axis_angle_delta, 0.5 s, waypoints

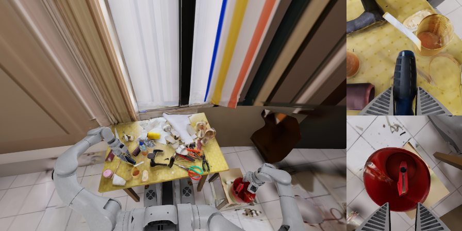R 217 -617 33, 14 -12 -98, 64 77 0, 42. L 453 308 86, -15 -26 -95, -87 49 0, 34. Camera -77 -61 1121, 69 -3 -72, -6 -100 -3

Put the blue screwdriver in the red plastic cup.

right position: 0.0 0.0 0.0; rotation: 0.29 -0.12 0.95 0.1; gripper: 4.3
left position: 0.1 -0.1 8.8; rotation: -0.33 -0.23 0.91 0.5; gripper: 1.9
